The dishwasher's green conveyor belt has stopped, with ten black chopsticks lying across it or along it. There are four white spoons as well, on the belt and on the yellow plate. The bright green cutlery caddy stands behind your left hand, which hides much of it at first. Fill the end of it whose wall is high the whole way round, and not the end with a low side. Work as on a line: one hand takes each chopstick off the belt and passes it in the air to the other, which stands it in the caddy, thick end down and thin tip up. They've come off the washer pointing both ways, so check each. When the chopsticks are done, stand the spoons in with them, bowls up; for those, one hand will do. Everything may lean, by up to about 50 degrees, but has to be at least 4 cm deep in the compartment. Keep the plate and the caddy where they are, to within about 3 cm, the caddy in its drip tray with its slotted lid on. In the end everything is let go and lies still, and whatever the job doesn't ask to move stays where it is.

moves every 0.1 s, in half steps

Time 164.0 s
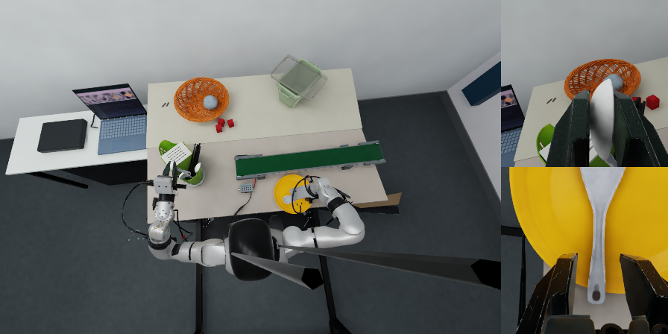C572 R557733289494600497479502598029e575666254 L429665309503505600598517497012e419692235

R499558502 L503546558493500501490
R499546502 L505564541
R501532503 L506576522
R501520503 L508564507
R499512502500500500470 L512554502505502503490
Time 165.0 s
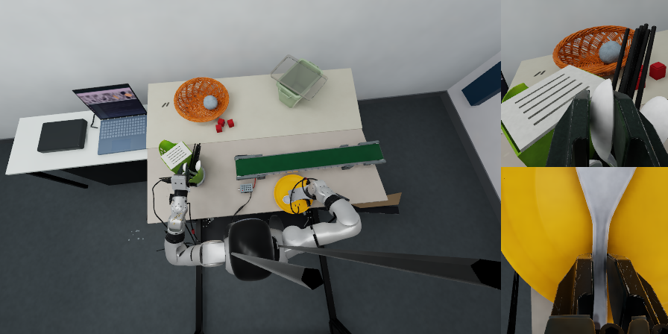C572 R557741289494600497479502598009e575669258 L430695316501510600599516498012e425707230

L512540502505502503490
R493480501501500503492 L510520503505502503522
R487458502 L509504500504504500522
R465444511502500513492 L508494493503504499516
R440444515502500522492 L508492486
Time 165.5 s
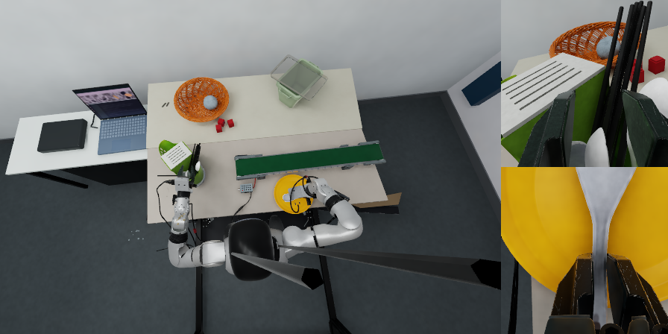C572 R556736291494600499480500598009e575667256 L430700316502508600598517497033e427710228

R437452516503502524492 L507490483
R431458518505504525492 L508488477
R426462519504504527492 L508486473
R418464522504502530492 L510482469
R441474516502502522492 L510482478
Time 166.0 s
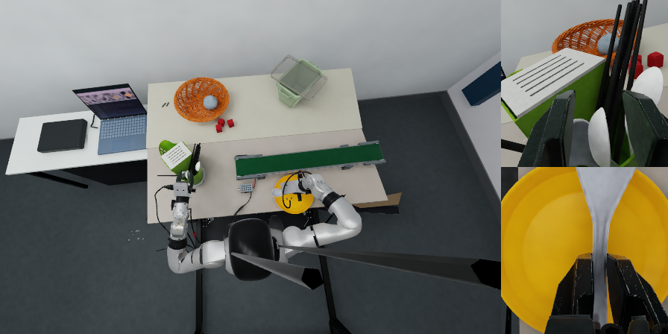C572 R541728294475597500483495598009e574667259 L430699310501509600598518497033e427709222

R441472516504502522492 L510484478
R430468519505502525492 L509486475
R417462523506502531492 L508484468
R441470516504502522492 L510486478
R443470517504502522492 L511482483505502496500
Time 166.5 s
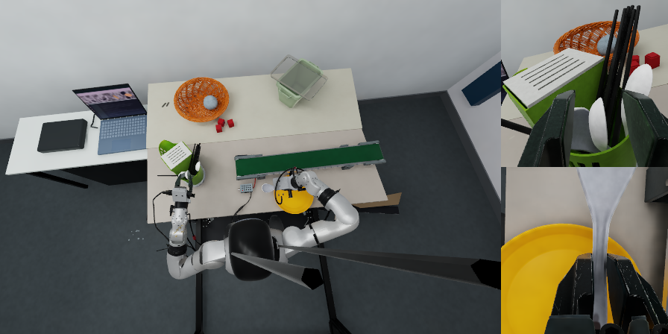C572 R528724298460591502486491599009e573668263 L430697305501508600598517497033e428709218

R432466520505502525492 L515482485505504496500
R418460526506504531492 L516482483505504496500
R444466520505504521492 L513488489505504496500
R444466520505504521492 L518484496506504494500
R433462523506504526492 L522480501507506492500
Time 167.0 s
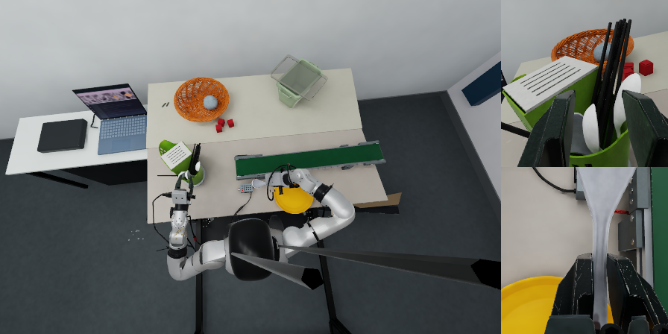C572 R515719301446584505489487599009e571669267 L432694303503505600599515496033e429709217

R418456526506504531492 L526476503507506490500
R444464520506502522492 L520484502504506493500
R444464520506502522492 L520486502504506493500e493490501
R436460522506504526492 L521482502506506494500e492490502
R419454524506504531492 L528476504507508490500
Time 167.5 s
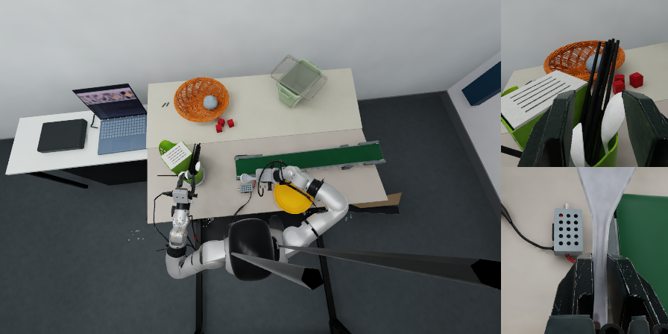C572 R502714305433574509494483598009e567672274 L435690304506501600599511493033e428708219

R445462518506502523492 L521484502505506491500
R444462520506502523492 L522484501505506491500
R436456522506504526492 L524484502507506492500
R419452524506504531492 L529480505507508492500
R447460519506504523492 L521488502504506493500
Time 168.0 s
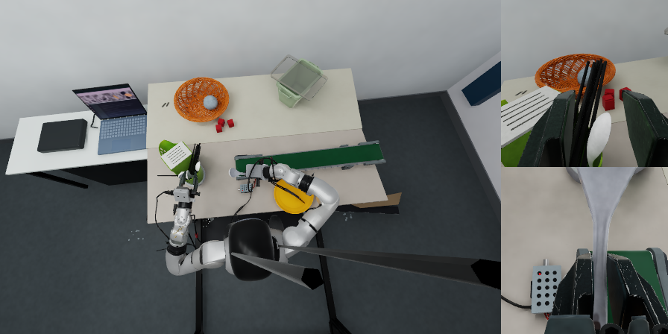C572 R488709309422562512499480598009e561675280 L439685305510496599599507491033e427708221

R447458519506502526492 L521488502504506493500
R438456521507504529492 L523484503505508491500e493492508
R420448523507502533492 L528480504506508489500e492490511
R447456519506502523492 L521484502505506491500
R447454522506504523492 L520484502505506491500
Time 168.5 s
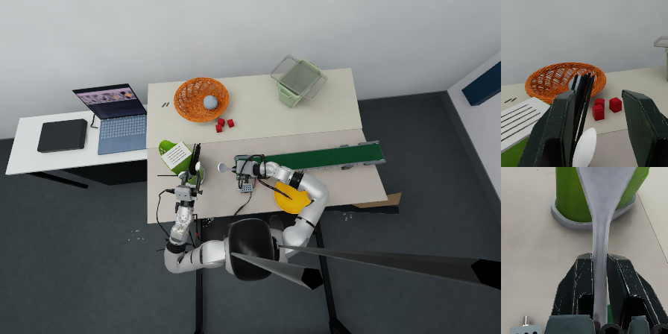C572 R476705313414548515505478597009e554679285 L442682306512492599599503488033e425706223

R438452523506504526492 L524482502507508492500
R427448522506504531492 L526480503507508492500
R450454521507504524492 L520486502504506493500
R460456519508504523492 L518490501504506493500
R462458516507502520492 L518490501504504493500
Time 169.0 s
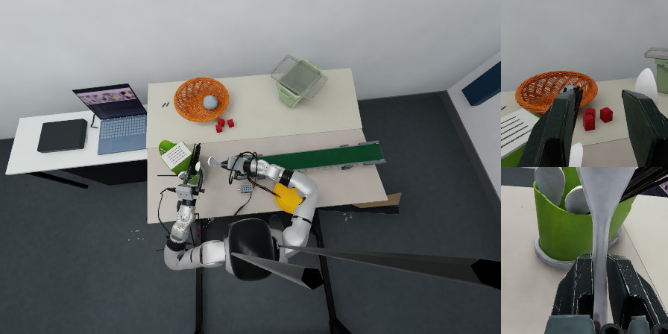C572 R464701317408535518511478597009e546683288 L445679307515488598599500485033e425706226

R461460513507500520492 L518488501504504493500
R468462512507500517492 L515492501503504495500e495492504
R474462511506502515492 L513494500502504496500e496490500
R478466506505500512492 L512494499502504496500
R479468505505500512492 L507494499501504494500
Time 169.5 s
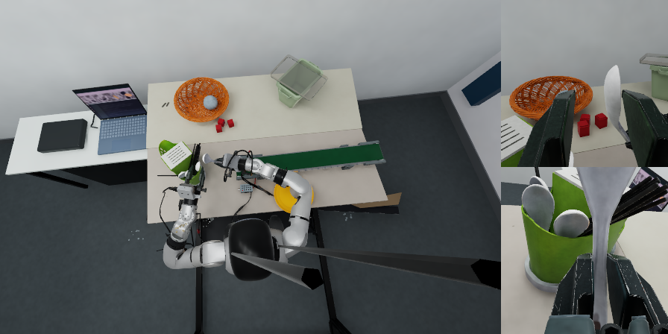C572 R459699319406528520514479597009e541686289 L447677307516486598599499483033e424705227

R480466503507500513492 L507494499501504494500
R480466503507500513492 L509494500
R480466503508498511492 L509494500
R486470501507498508492 L507496499
R491472500505498507492 L505498498
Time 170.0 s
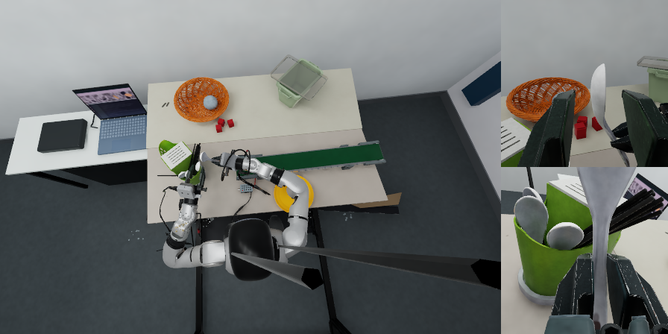C572 R456698320405524521516478596009e538687289 L448676308517486597598497482033e424705228

R493470496505498507492 L505498498
R493472496503498506492 L505498498
R493474496504498505492 L505498498
R494474494504496505492 L505500498
R494478494504496505492
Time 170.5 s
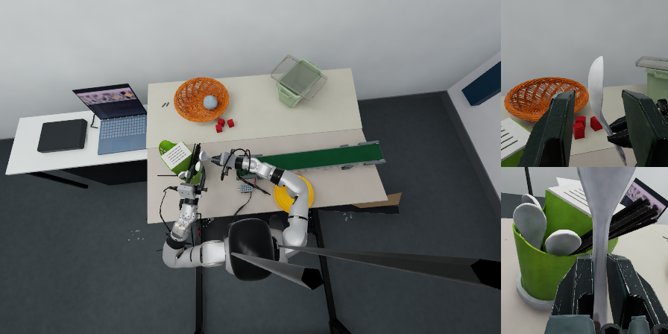C572 R456695320405522522516477596009e538686289 L449676308517486597598497482033e424704228

R496486495
R497490496
R498496499
hold
hold
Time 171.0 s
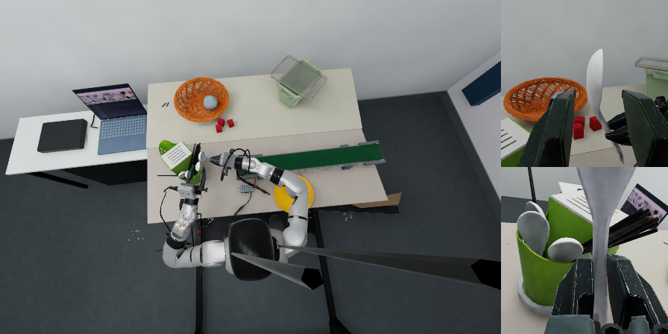C572 R455694320404521520515476596009e538686289 L449676307518485597598496482033e424705228

hold
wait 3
L501498512492500498500
L500496521484498496500
L500500534481498497495
L500508538484498496495
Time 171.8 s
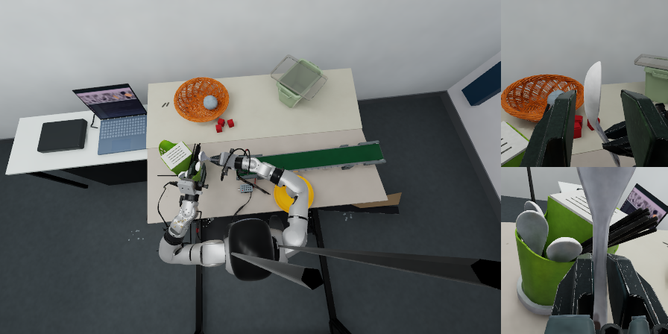C572 R455694320404521521515476596009e538686289 L450674311518490598598494482030e421700233

L500510543488498498500
L500510543492498498500
L500508543
L500508543
L496506528496496503471
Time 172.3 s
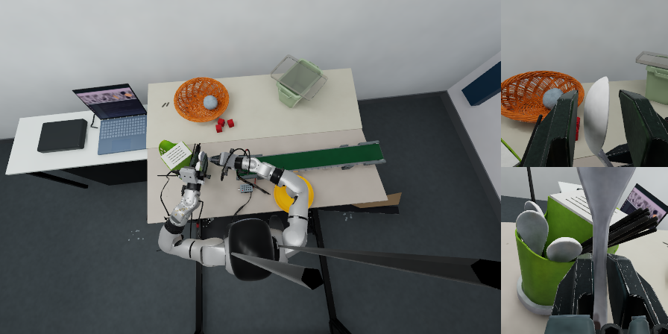C572 R455694320404521521515476596009e538686289 L451674320517494598598492482021e421697241

L495506513496496503471
L496504503499498502486
L497502501499500502487
L497502501499500502487
L497502501499500502487
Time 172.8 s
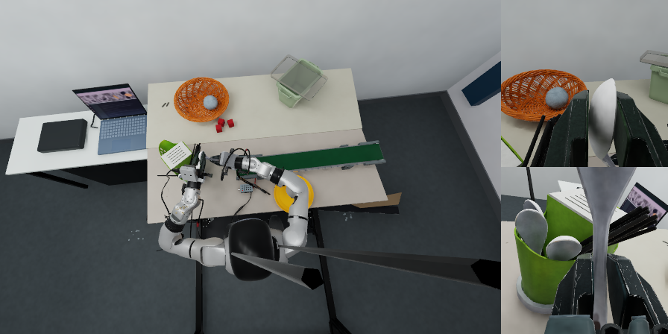C572 R455694320405521521515476596009e538686289 L450674321516494599598492483013e421697243

R501498498500500500522
R502498496500500500522
R514496496500500500540 L493486496501498507490
R528496499498502499540 L487470495501498512490
R548494496498504499540 L478446490498498521490
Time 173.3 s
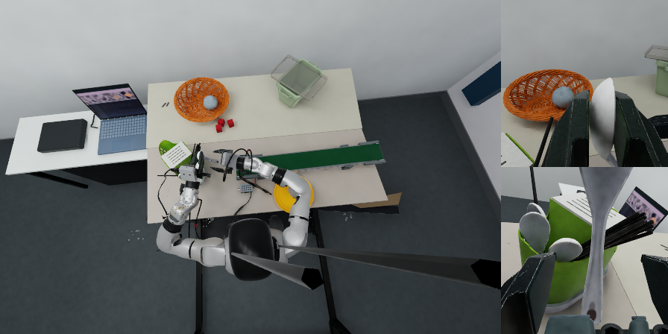C572 R457693319404520520515474596060e540685289 L449674321516496599599497484013e421695242

R559498491496504498522 L471432487494498528490
R548500492496502500508 L474444488495498522490
R551500489 L472460489494500519490
R561500492496502500500 L469468490493500521490
R567498493 L463466489496498525490
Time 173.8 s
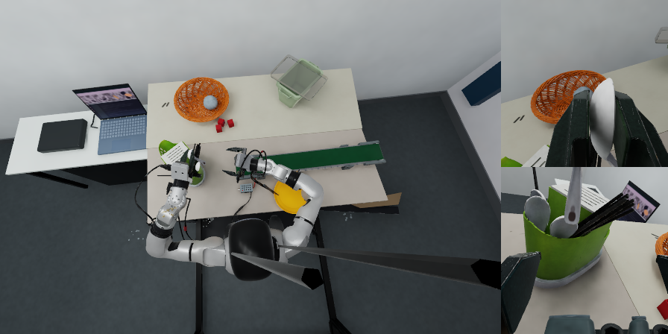C572 R470692318405521523517474595081e552684285 L444663318516505599597516483013e419681239

R537498490 L474474493499498515490e500486496
R530500491 L476482494501498512490
R532500495 L475490496499498511490
R538502498 L471492495500496513490
R530502498497502501500 L475488496501496512490
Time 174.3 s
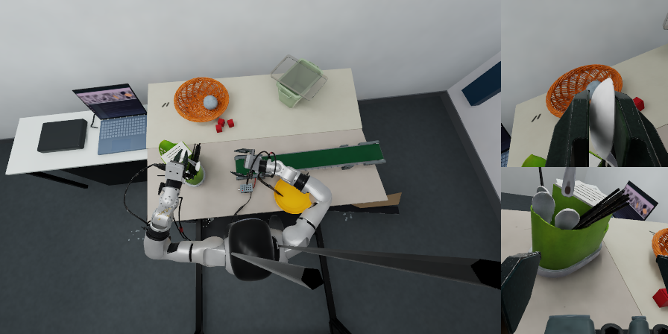C572 R479691316405521522517474595081e559683281 L439661317516510598594528482013e419678237

R525502500 L480488496502496508490
R521504500 L484490496501496507490
R521504500 L484490496502498505490
R522504501 L484492496501498507490
R522504501 L483490498502498505490
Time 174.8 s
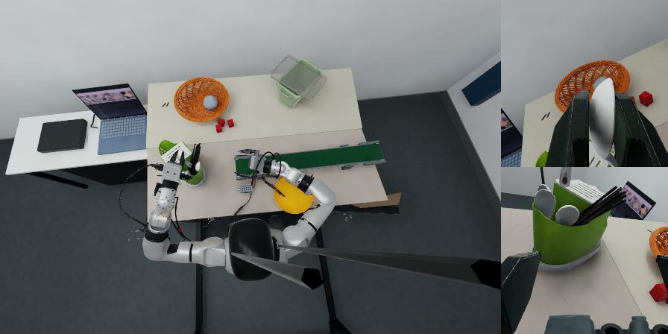C572 R482690316405520523517474595081e562682279 L437660316515511598593533483013e419678236

R517504502 L488492498
R510506503 L489492499
R507506504 L494494499
R507508504 L494494499
R507508504 L496494500
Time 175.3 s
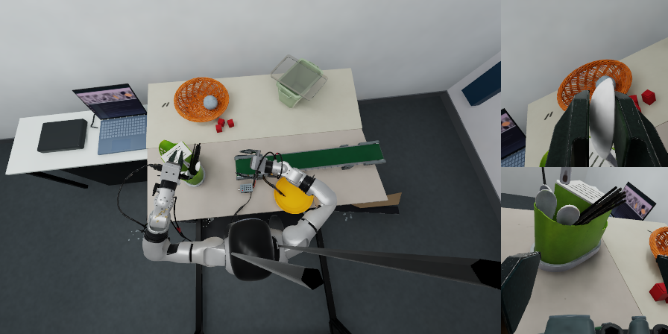C572 R484690315405520522517474595081e563682279 L436660316514511598592534483013e419678236

R507506504 L496494500
R505504503 L496496500
R504504502 L497496501
R502504501
hold
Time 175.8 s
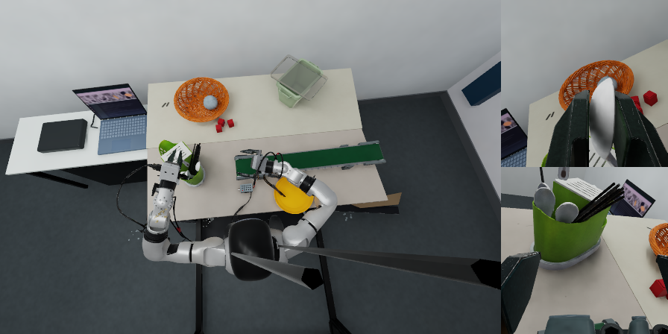C572 R484691316405521523518476595081e563682278 L435659316514511598593534483013e419678236

hold
hold
L500526504501498503490
L500554509
L500570509
L501568507
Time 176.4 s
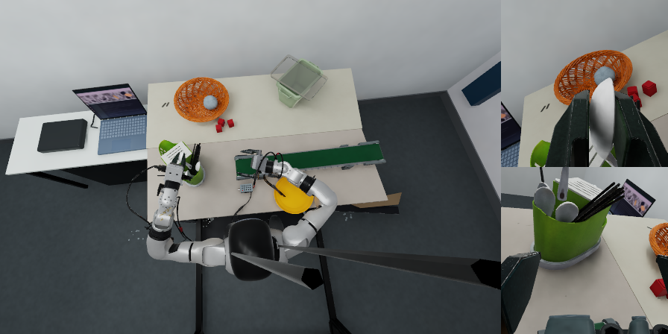C572 R485691316405521523518476595081e563682278 L434670317513513598593533484013e419686236

L503556504504500505490
L505556503504500505490
L506562506
L508568507
L508570507
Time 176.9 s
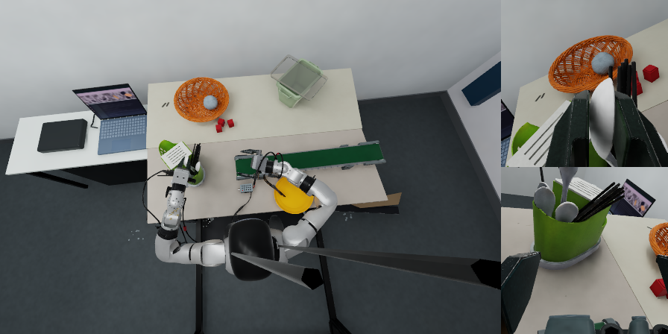C572 R485691316405521523518476595081e563682278 L434686319511511599593534486013e420697234

L509572505
L512556504
L510556503
L508554502
L511530501500504500516
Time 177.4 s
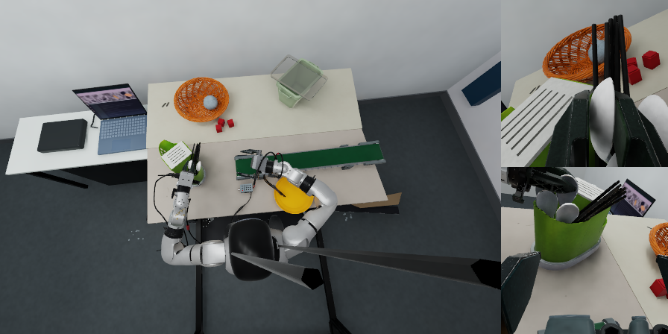C572 R485691316405521523518476595081e563682278 L434697320511511599593535486014e423703232

L509514500500504500516
L508504498500504500512
L508500498
L508500498
L508500498
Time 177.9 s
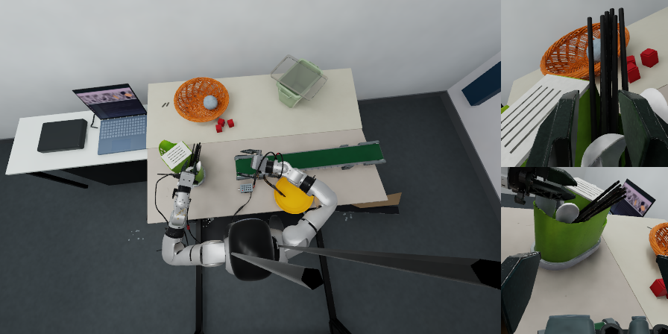C572 R485691316405521523518476595081e563682278 L434699320511511599592535485027e423703230

L508500498
L503494474
L496486448
L494470431
L497452430506502501500e513496439
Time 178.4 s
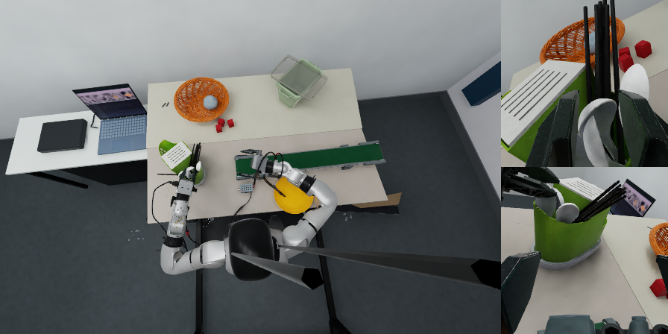C572 R485691316405521523518476595081e563682278 L434698311512513598592535484027e424702222

L497452442506500501500e513500450
L493440428504500500540
L493426412503500499540
L496440436503500499539
L501466473502502501520
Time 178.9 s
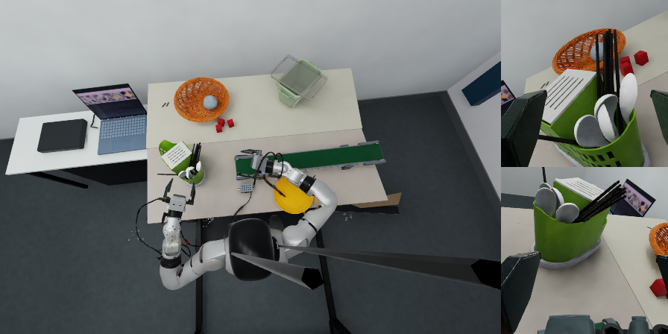C572 R485691316405521523518476595081e563682278 L432686296511510599592536486073e427701211

L500494496500502500508
hold
L496504500
L496504500
L498504499
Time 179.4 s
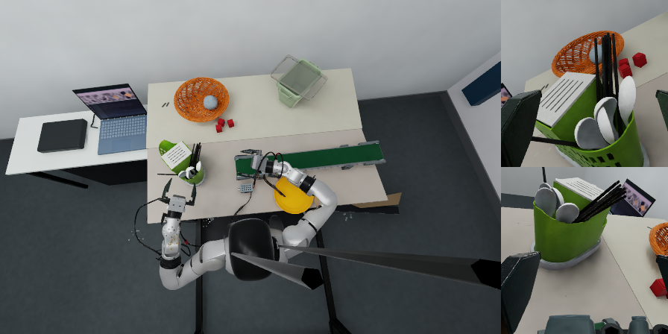C572 R485691316405521523518476595081e563682278 L433685296512510599592536485081e427701211

hold
hold
hold
hold
hold
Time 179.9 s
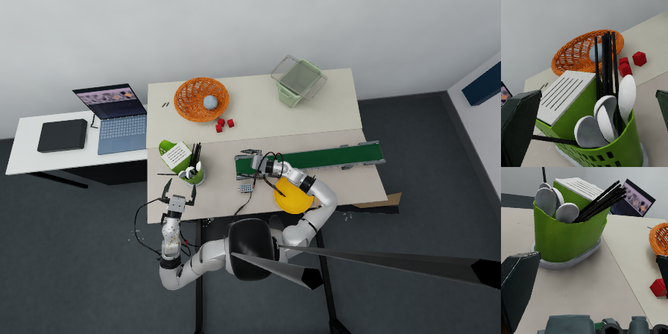C572 R485691316405521523518476595081e563682278 L433685296512510599592536485081e427700210

hold
hold
hold
hold
hold
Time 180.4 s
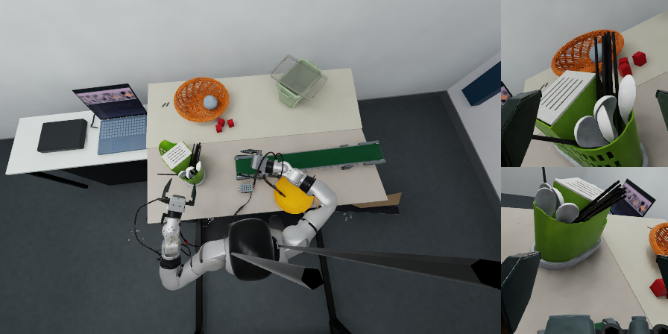C572 R485691316405521523518476595081e563682278 L433685295512510599592536485081e427700210

hold
hold
hold
hold
hold
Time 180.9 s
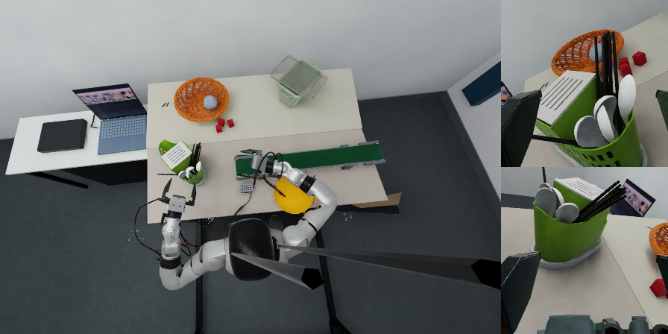C572 R485691316405521523518476595081e563682278 L433685295512510599592536485081e427700210

done
